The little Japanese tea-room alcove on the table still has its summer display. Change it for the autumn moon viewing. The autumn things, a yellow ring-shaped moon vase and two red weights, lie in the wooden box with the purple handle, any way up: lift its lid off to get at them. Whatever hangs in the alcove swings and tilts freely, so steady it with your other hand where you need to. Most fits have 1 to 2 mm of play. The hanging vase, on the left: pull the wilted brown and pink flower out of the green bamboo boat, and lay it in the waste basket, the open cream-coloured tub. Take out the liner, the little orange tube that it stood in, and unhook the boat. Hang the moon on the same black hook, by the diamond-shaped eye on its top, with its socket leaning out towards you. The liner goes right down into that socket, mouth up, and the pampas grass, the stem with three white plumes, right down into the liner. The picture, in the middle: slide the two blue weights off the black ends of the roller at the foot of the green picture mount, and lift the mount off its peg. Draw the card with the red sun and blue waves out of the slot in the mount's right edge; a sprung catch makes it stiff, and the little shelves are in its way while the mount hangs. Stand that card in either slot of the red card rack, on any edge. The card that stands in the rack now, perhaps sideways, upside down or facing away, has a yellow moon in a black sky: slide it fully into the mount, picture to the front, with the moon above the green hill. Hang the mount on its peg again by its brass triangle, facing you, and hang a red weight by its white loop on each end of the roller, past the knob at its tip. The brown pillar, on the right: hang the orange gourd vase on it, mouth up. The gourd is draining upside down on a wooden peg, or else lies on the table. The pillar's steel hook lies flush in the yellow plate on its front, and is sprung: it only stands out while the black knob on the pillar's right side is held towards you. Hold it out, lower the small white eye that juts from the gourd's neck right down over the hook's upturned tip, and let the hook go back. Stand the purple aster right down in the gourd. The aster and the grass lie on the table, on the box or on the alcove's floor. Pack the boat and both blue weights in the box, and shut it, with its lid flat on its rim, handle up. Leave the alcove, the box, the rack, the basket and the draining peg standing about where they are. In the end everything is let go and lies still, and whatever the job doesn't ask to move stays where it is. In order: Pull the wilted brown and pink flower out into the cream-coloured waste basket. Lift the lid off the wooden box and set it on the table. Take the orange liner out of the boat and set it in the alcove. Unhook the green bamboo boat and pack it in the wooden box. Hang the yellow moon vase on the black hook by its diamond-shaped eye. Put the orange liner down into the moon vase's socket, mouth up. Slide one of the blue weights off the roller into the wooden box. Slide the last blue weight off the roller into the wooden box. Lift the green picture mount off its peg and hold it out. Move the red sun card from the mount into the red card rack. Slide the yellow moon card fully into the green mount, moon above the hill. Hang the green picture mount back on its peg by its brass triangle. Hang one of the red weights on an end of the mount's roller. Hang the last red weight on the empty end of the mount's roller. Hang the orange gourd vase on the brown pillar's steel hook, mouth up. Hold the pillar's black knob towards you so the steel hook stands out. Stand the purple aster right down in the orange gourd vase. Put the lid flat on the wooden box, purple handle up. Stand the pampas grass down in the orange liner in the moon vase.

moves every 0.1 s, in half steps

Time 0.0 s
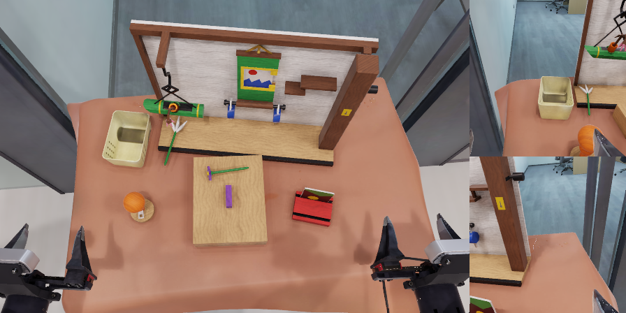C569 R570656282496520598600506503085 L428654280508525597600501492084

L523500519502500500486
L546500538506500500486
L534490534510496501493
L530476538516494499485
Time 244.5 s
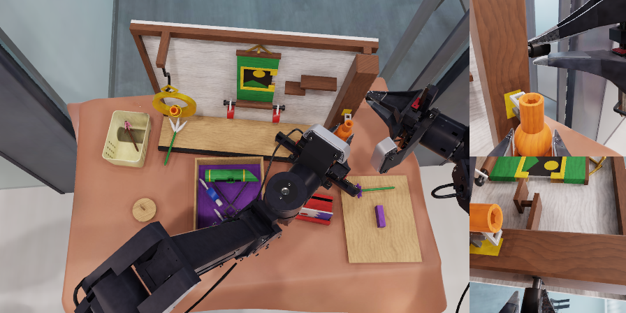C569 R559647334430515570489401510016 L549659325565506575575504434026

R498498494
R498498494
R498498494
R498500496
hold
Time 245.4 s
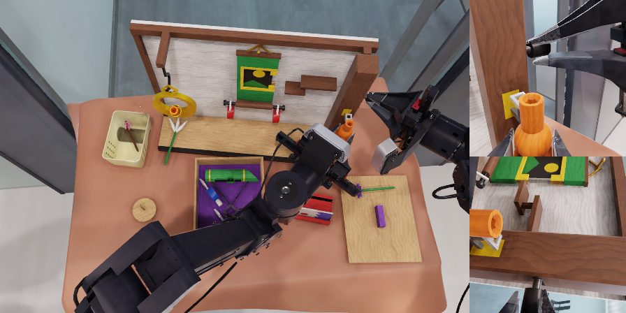C569 R559647333429515569489401510016 L550659325566507575575504434026

hold
L500504502498498500490
L500508502496498502490
L498512502
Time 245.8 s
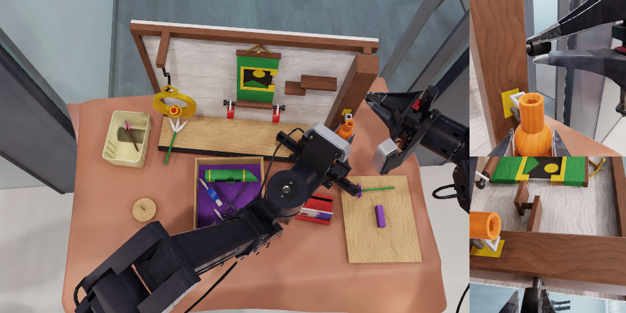C569 R559647333429515569489401510016 L550660325566508575575504434026

L498512502
L498512502
L498510502
L498508500
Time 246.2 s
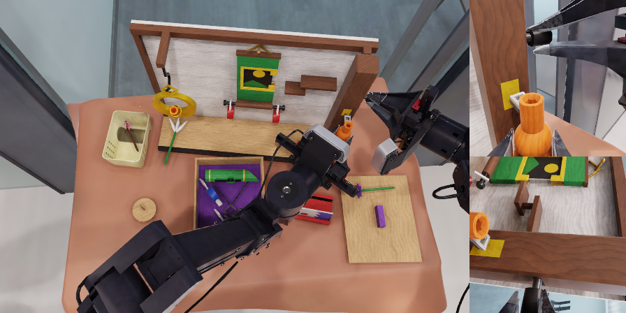C569 R559647333429515569489401510016 L550662325566509575575503434026

L498510500
L498508500
L498504500
hold
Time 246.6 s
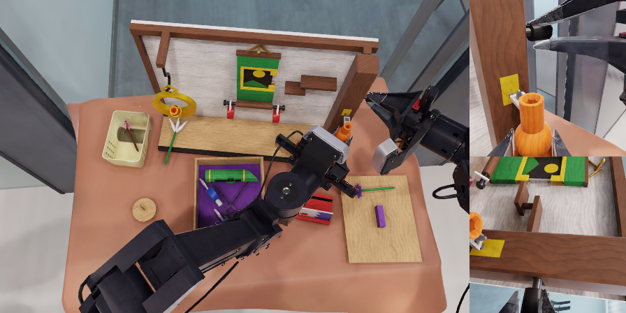C569 R559647333429515569489401510016 L550663325566509575575503434026

hold
L498502500500498500514
L498502500500498500514
L500500500500498500511
hold
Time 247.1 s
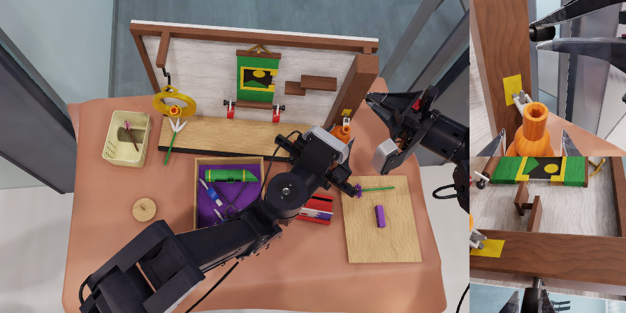C569 R559647333429515569489401510016 L549663325565508576576503435038

hold
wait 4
L489502487
L477502473
R502498508 L472492467
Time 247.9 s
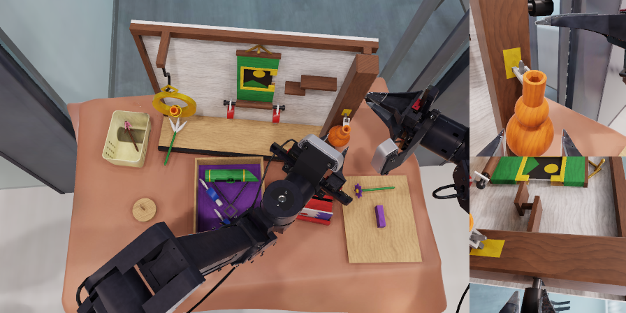C569 R559647333429515569489401510016 L547667322565512575576504435038

R503498516 L472474467504500494500
R503498518 L464478464504500494500
R501498514 L456488458504500494500
R501498510 L448496457506502494500
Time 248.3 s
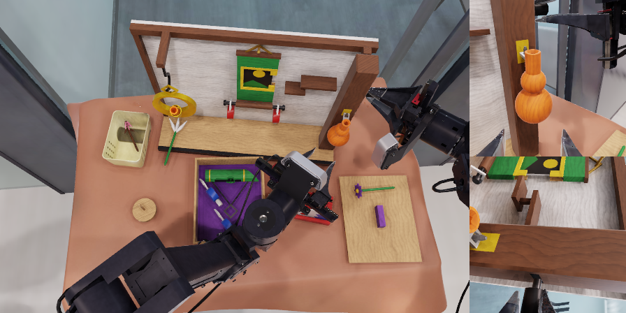C569 R560647336429514569489401509016 L539667314565511575575504434038

R502498508 L444500459506502494500
R502498506 L459496472506502496500
R504498506500502500514 L461496476506502496500
R504498506500502500513 L455502472506504496500
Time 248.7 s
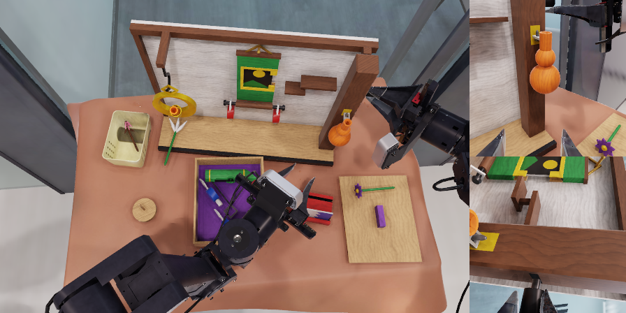C569 R559647336428514568489401508022 L530669307565510575575504434038

R504500506498504500509 L469498480506504496500
R506508506494506502500 L490486494506502496500
R529504487494506502500 L502484498506502496500
R550500466494506502500 L502490498
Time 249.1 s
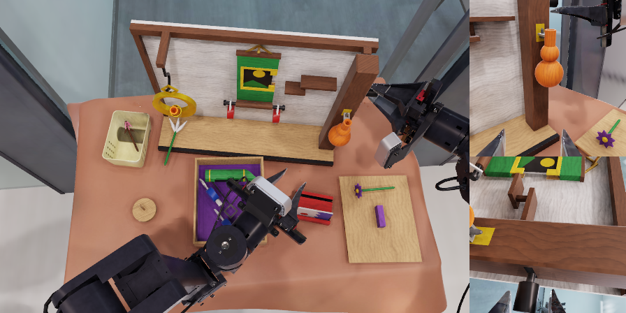C569 R562646335429513569489401508027 L527669306566507575575504434038

R550506456482508495500 L502490498
R536516458469510488500 L502494498
R522536461461512486500 L502496498
R522550465459516486500
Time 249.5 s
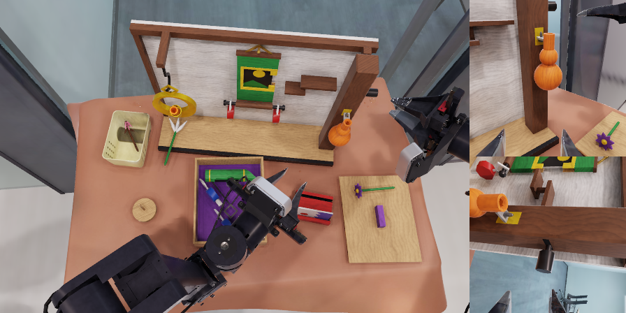C569 R569647328434529570483404524027 L527669306566506575575504434038

R518558467457516486500
R516556469459516484500
R512556469459516484500
R508556468459516484500
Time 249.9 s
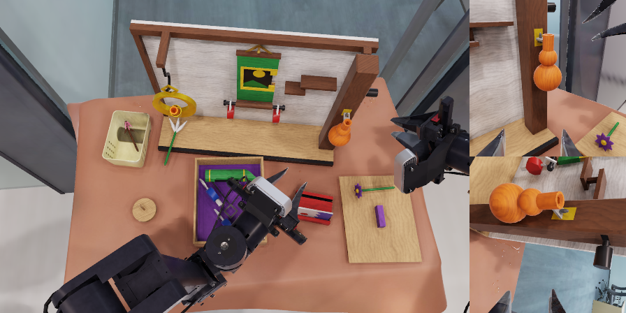C569 R571654323444549567478414545027 L527668306566506575575504433038

R506556468459516484500
R506556468459516484500
R506556468459516486495
R506558468459518486495
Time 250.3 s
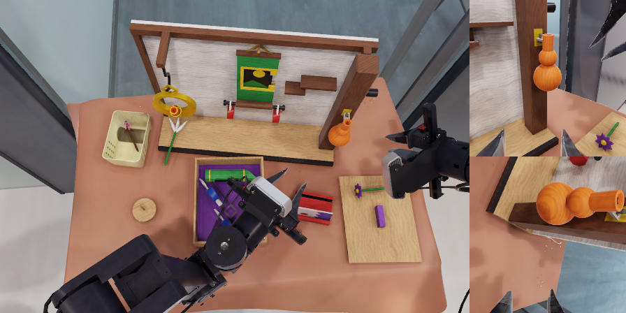C569 R571663318457571556474431567025 L527668306566506575574504433038

R506562468457518486500
R506560468457518486500
R506558468457518486500
R506558466457518484500
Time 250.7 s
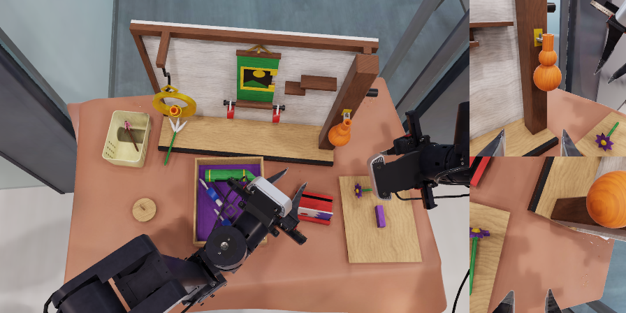C569 R571672315470586541475451584023 L527668306566506575574504433038

R506558466459518484500
R506558466459518484500
R504554470461516486500
R503546472465514488500
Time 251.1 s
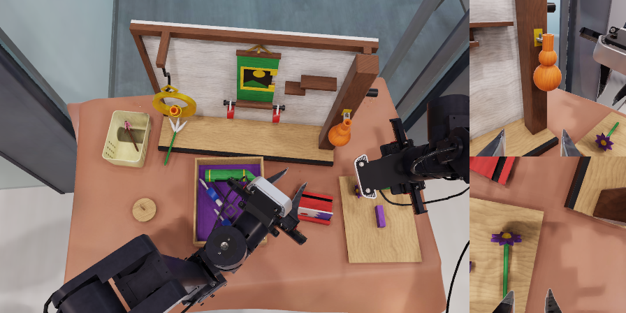C569 R571681312481595523479473594023 L527668306566506575574504433038

R503538472471512489500
R505524476478508493500
R503520480482506493500
R503520482482506493500
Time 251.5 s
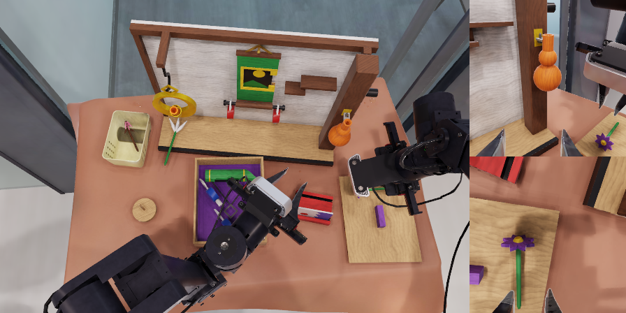C569 R570684311486598514482483597023 L527668306566506575574504433038

R503522482480508493500
R503522480480508495500
R503522480482506495500
R503522480482506493500
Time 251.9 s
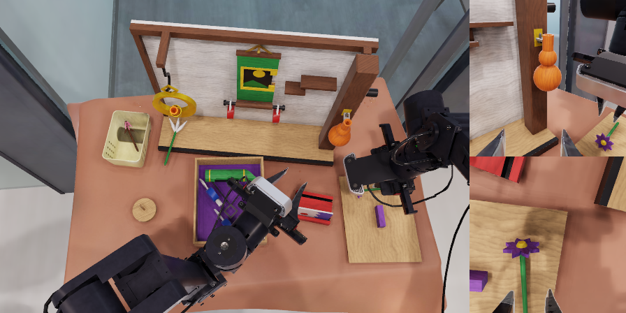C569 R570688311489599507485491599023 L527668306566506575574504433038

R501516482486504495500
R503508482488504497500
R503504484492502498500
R503504484492502498500
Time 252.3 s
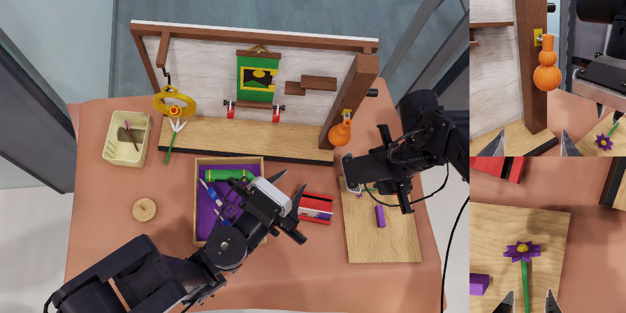C569 R570688311490599505486493599023 L527668306566506575574504433038

R505506484492502498500
R503506482492500498500
R503504488
R502502492
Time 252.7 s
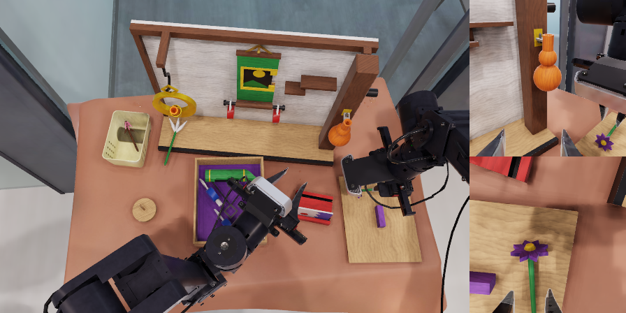C569 R570689309491600503487496599023 L527668306566506575574504433038

R500502494
hold
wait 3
R498516500
R494532500500502502500
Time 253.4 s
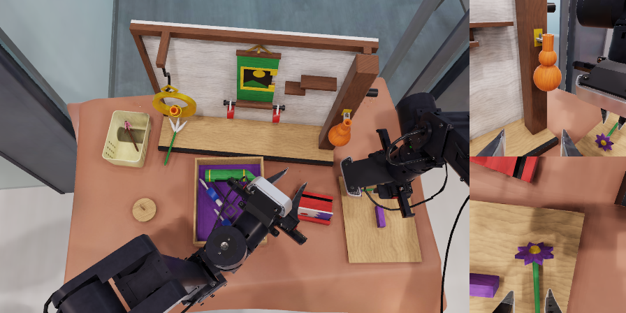C569 R570691308491600501487498599023 L527668306566506575574504433038

R494536502
R494530506
R494522508
R494516506
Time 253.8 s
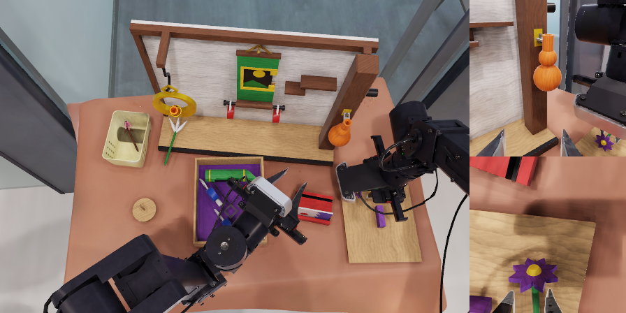C569 R569696308491600501487498599023 L527668306566506575574504433038

R496510506
R496506506
R498504504502500504477
R498502502502500504477
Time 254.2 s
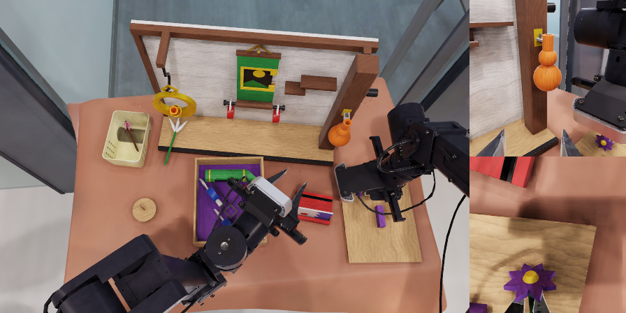C569 R569697308491600501487497599007 L527668306566506575574504433038

R496500504502500504490
R496500504
R496500504
R496500504
R496492502
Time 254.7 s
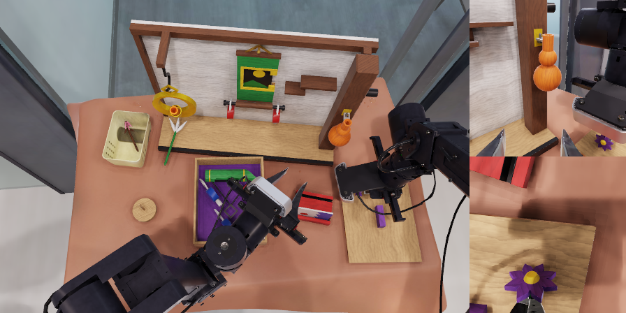C569 R569697308491600501487497599004 L527668306566506575574504433038

R498484502
R500470502
R506458500
R508454500
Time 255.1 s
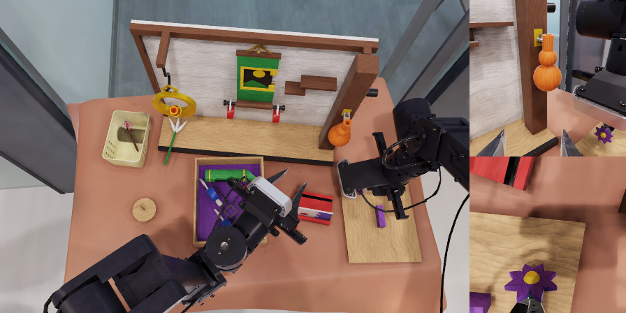C569 R569693309489599502488496599004 L527668306566506575574504433038

R508456498
R506470496
R504484496
R504492496
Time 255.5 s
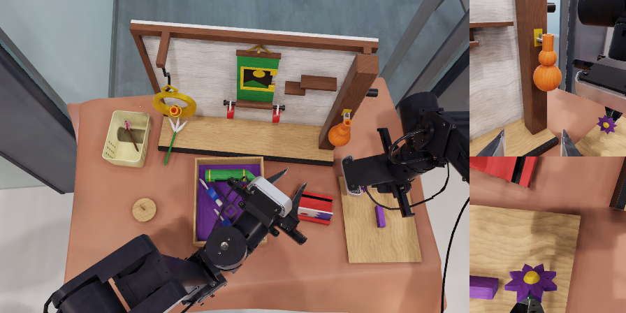C569 R570689309489599502488497599004 L527668306566506575574504433038

R502494498
R502494500
R502494500
R502496500
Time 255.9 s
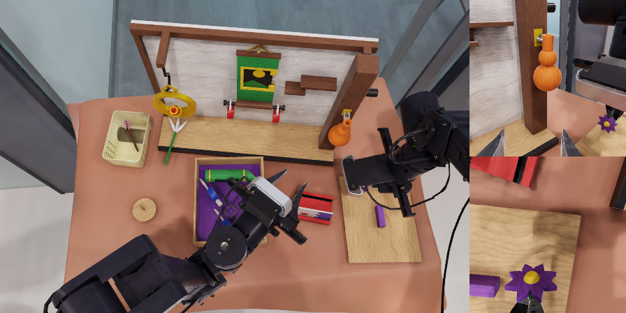C569 R570688309489599502488497599004 L527668306566506575574504433038

hold
hold
hold
hold
hold
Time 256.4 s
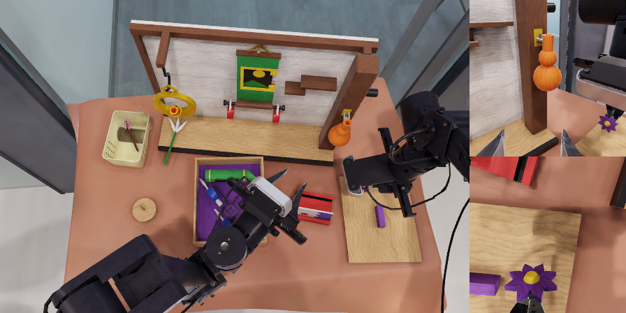C569 R570688308489599502487497599004 L527668306566506575574504433038

hold
R496476504505506512496
R492454506511512529496
R484442509512516539496
R476446507510516543496
